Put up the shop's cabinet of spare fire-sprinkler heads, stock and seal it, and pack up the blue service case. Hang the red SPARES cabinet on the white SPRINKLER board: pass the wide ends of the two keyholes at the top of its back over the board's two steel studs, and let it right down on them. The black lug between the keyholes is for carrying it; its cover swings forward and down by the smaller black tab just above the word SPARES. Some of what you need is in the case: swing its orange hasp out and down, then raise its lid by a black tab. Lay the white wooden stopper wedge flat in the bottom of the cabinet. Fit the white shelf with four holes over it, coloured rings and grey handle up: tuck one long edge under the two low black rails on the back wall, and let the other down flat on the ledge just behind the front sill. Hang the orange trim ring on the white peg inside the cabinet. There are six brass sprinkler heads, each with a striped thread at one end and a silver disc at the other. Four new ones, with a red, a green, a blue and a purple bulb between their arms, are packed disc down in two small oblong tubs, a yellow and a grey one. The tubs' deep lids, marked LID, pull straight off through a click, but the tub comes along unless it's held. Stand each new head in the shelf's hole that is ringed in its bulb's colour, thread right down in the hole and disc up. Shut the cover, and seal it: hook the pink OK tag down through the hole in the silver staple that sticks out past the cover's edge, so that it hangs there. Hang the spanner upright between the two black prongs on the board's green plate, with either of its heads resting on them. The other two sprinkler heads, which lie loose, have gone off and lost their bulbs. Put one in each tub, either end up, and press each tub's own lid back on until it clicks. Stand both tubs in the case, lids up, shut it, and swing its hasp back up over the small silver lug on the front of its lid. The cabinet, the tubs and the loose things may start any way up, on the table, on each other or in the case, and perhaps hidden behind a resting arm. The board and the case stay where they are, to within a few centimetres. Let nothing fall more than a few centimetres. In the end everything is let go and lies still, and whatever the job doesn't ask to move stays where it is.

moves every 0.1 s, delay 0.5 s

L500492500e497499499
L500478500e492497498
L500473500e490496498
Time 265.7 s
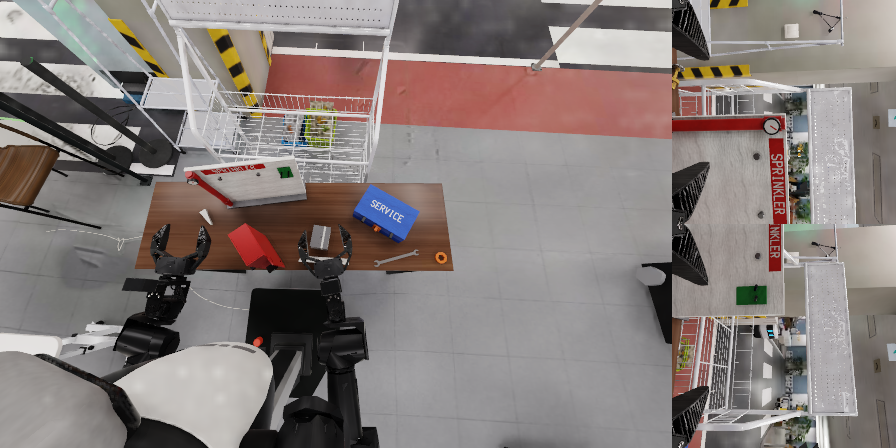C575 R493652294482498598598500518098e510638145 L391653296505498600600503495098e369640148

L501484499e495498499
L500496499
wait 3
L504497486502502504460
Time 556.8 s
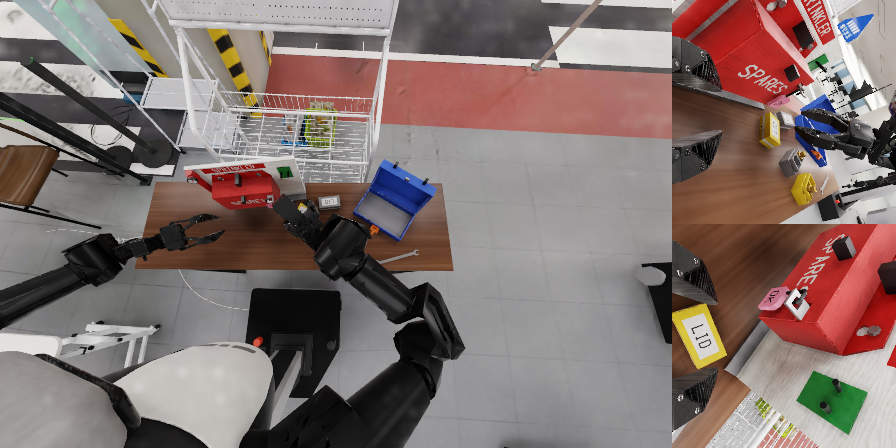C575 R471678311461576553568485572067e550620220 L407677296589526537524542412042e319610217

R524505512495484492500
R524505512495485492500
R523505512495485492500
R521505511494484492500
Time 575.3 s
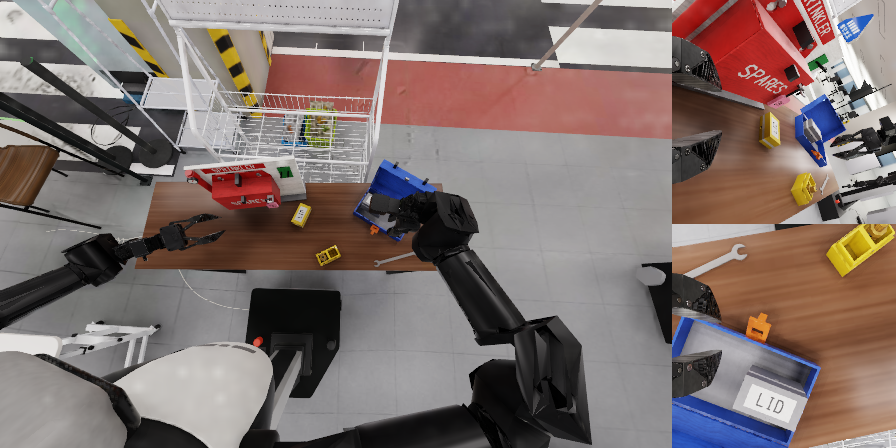C575 R553682292488599505512496599030e568587209 L407677296589526537524542412042e319610217

R508506478500489497500
R509506476499491497500
R505504487499495498500
R502503490499496499500
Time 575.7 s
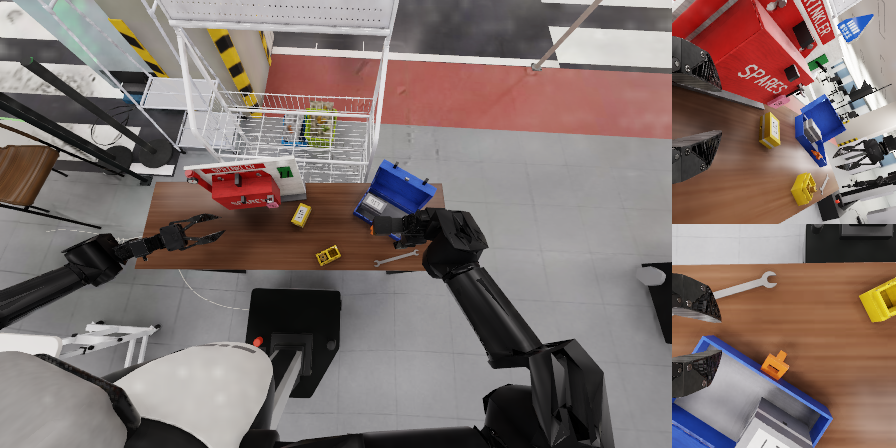C575 R557684283493600502499498600030e570585202 L407677296589526537524542412042e319610217

R504503489499495498500
R505503488499495498500
R503503491500496499500
R503503492500497499500
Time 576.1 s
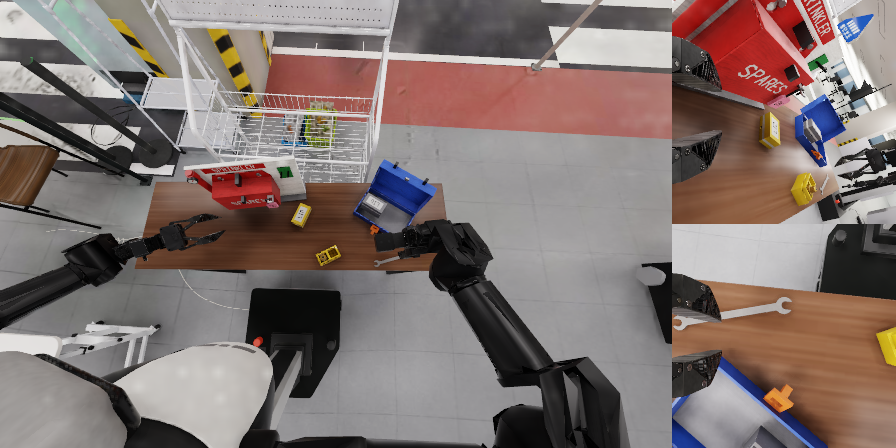C575 R560686276496600501487498599030e571583198 L407677296589526537524542412042e319610217

R503503492499497499500
R503503492499497499500
R503502492500497499500
R502502494
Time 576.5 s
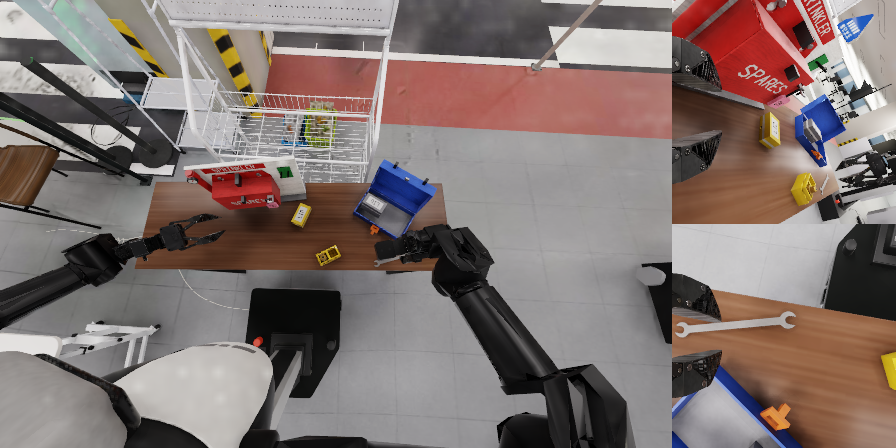C575 R561687272499600501480499598030e571582196 L407677296589526537524542412042e319610217

R500501497
hold
hold
hold
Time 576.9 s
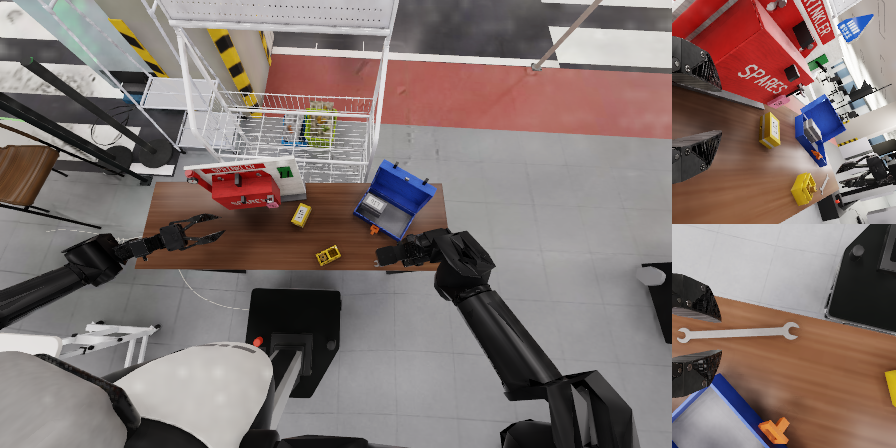C575 R563688270500600500476500597030e571581195 L407677296589526537524542412042e319610217

hold
R500512499500499500500
R500521500
R499523499
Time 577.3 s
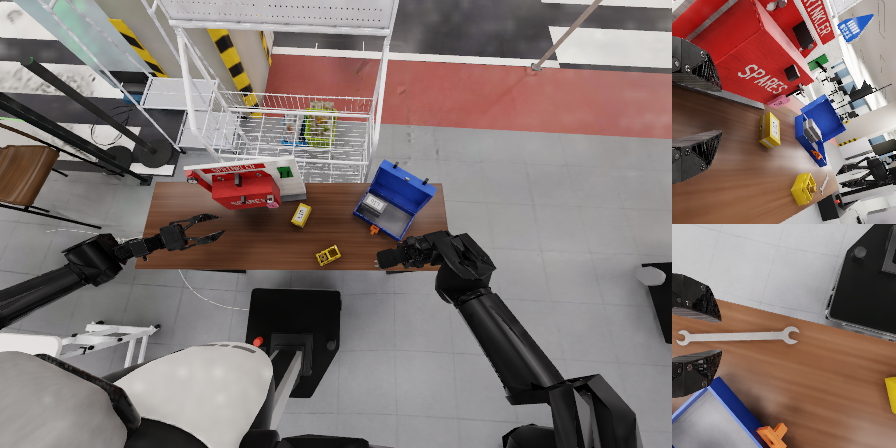C575 R563688269500600500475500597030e571581195 L407677296589526537524542412042e319610217

R499513500
R499511499
R499512501
R499512500499499500500
R500509500
R499507500
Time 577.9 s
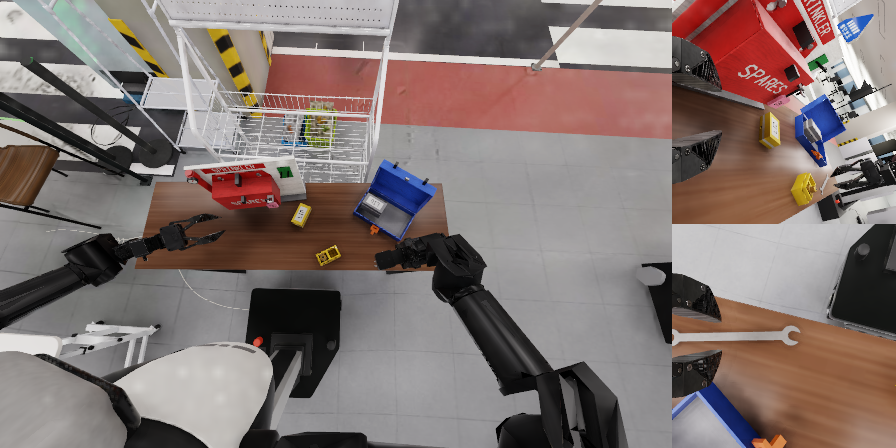C575 R563695269500600500474500597030e571583197 L407677296589526537524542412042e319610217

R499507500
R499508500
R500509500
R499506500
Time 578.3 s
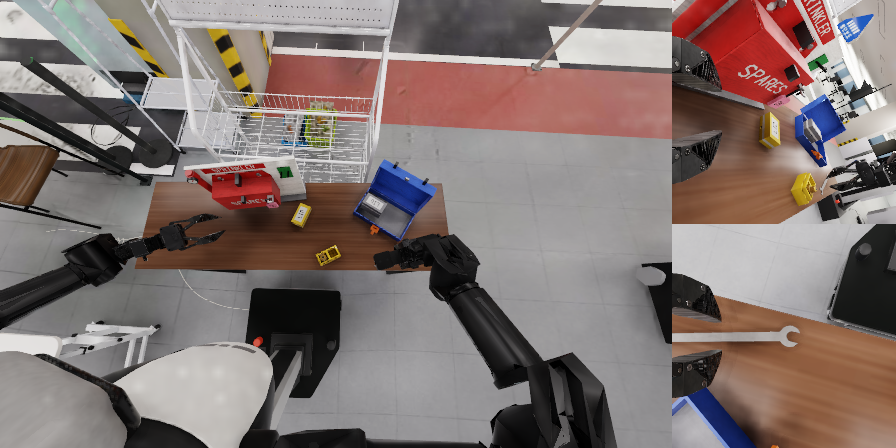C575 R563699269500600500474500596030e570585198 L407677296589526537524542412042e319610217

R499502500500500501470
R499502500500500500470
R498503502501500500477
R500500500500500500489
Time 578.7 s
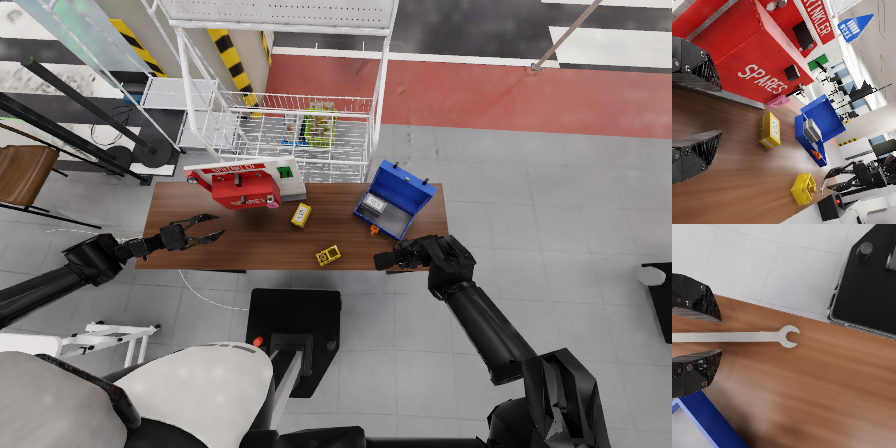C575 R563702269500600500474500596030e570586199 L407677296589526537524542412042e319610217

R500500500500500500489
R500501500500500500489
hold
R500500500500500500514
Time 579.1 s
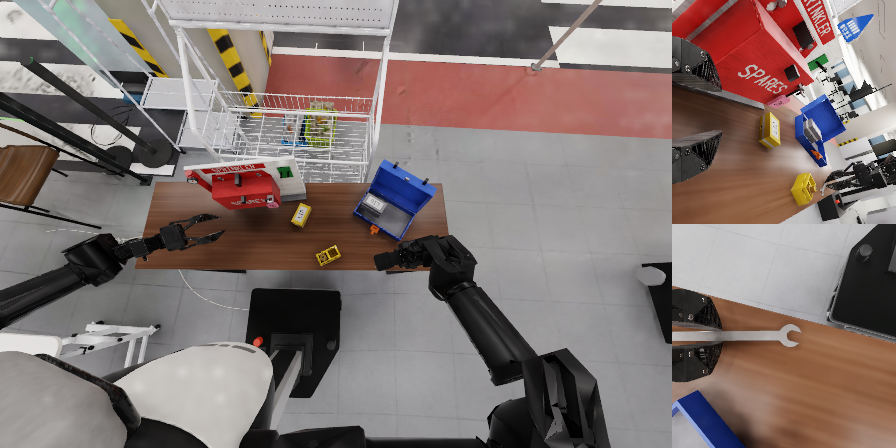C575 R563701268500600499474501596012e570586199 L407677296589526537524542412042e319610217

R500500500500500500507
hold
hold
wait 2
R500501501
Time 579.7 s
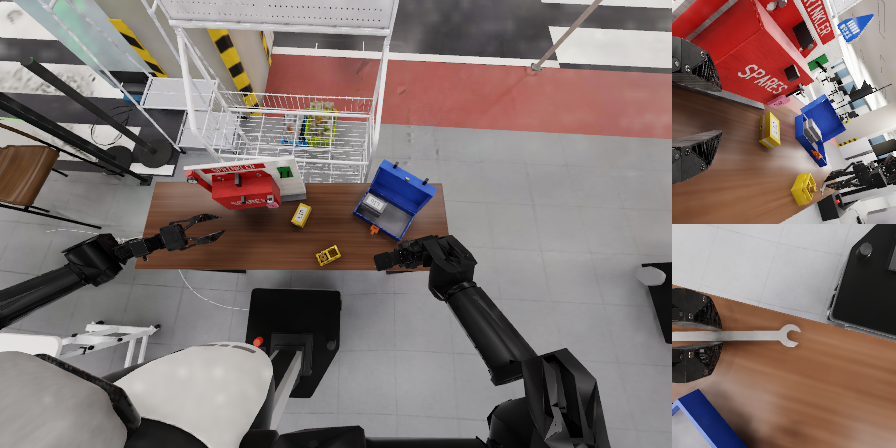C575 R563701269500600500474501597018e570586199 L407677296589526537524542412042e319610217

hold
R499501500500500500482
R499501500500500500482
R499501500500500500488
R499502500500500500489
R499502500500500500489
hold
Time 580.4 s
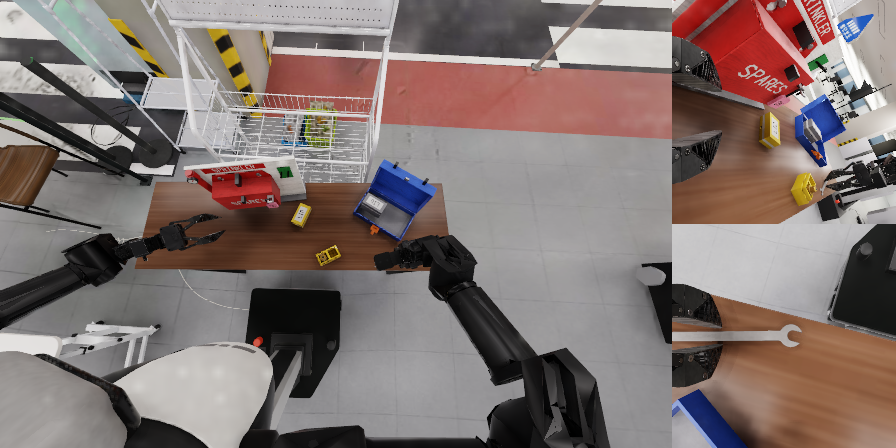C575 R563701269500600499474501597012e570586199 L407677296589526537524542412042e319610217

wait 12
R499494500
R499486500
R500480500
R501479502
R501487502
R501494502
R500498501
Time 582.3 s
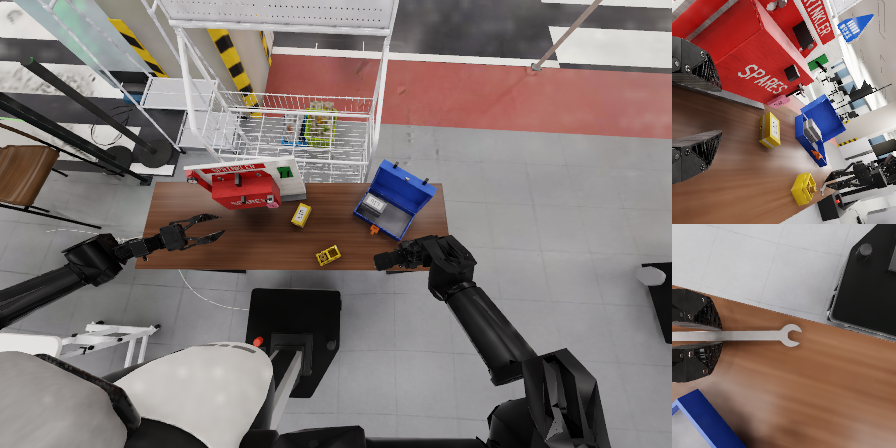C575 R563699268500600499474501596012e570585198 L407677296589526537524542412042e319610217

R500498501
R500498501
hold
hold
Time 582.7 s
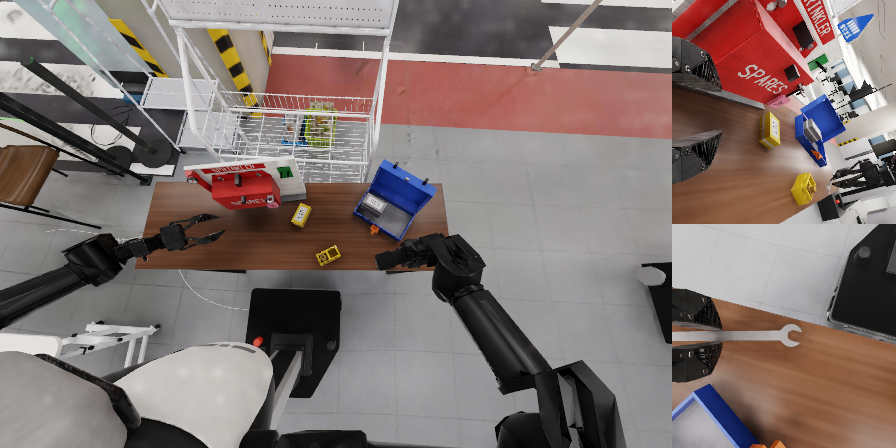C575 R563695268501600500474501597012e571583196 L407677296589526537524542412042e319610217

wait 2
R487490507504505506490
R473481514507510511490
R470477518509511512490
R469478518509511512490
R470478517508511512490
R469478517509511512490
R470478517509512512490
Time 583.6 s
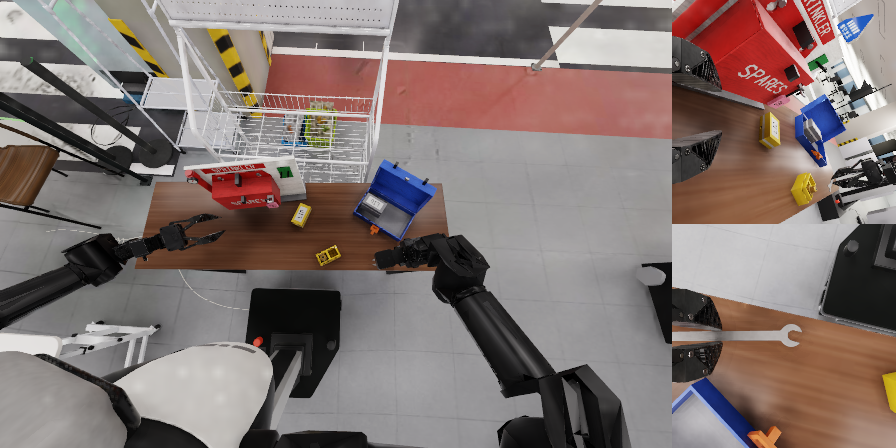C575 R557690271492600505482494598012e571581195 L407677296589526537524542412042e319610217

R470478516508511512490
R471480516508510511490
R472482515508510511490
R481489509505507507490
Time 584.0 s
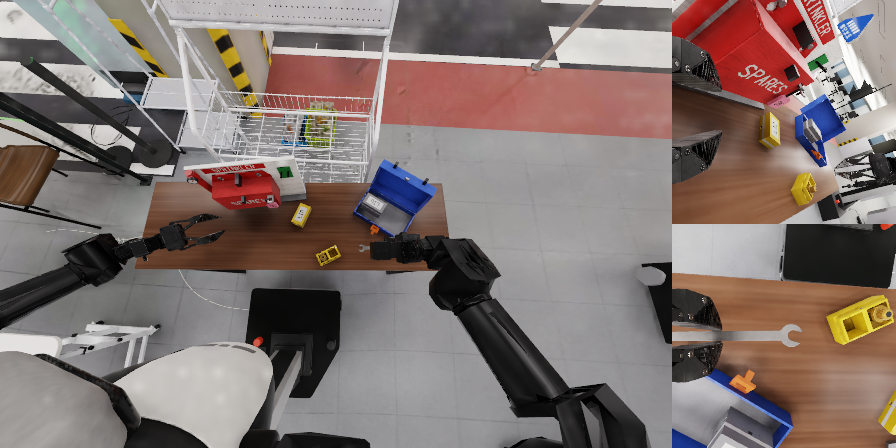C575 R544681279475595520501479598012e571578191 L407677296589526537524542412042e319610217

R481491508505507507490
R475488513507510510490
R482492508504506507490
R481494508504506507490
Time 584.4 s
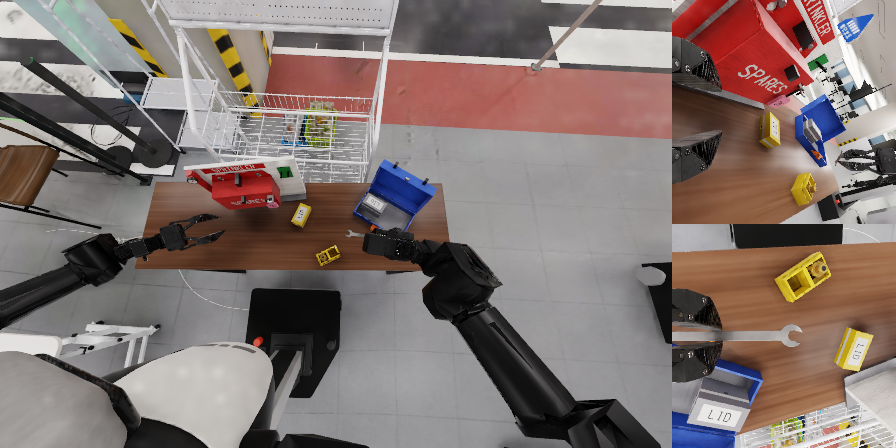C575 R531672286464586537522470593012e571575188 L407677296589526537524542412042e319610217

R474491514507510511490
R479495507504506508490
R479497506504506507490
R473495513507510511490
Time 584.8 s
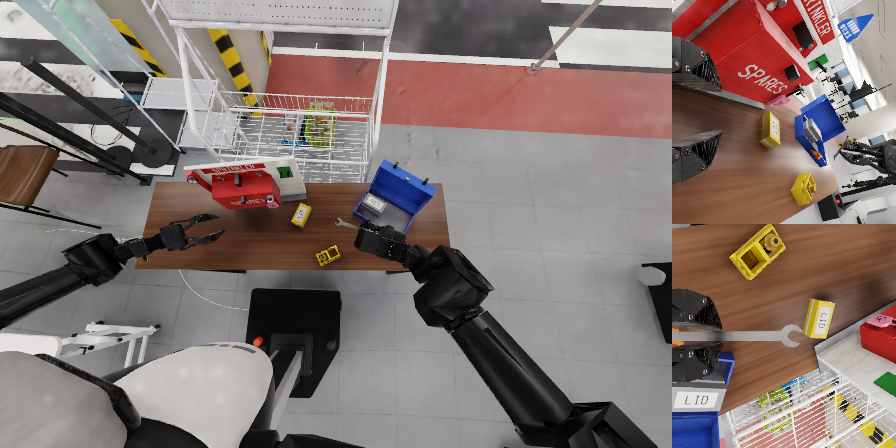C575 R523668290459578547535466587012e571575187 L407677296589526537524542412042e319610217

R477499505504505508490
R479501506504506507490
R474497514507510511490
R464500512507510513490
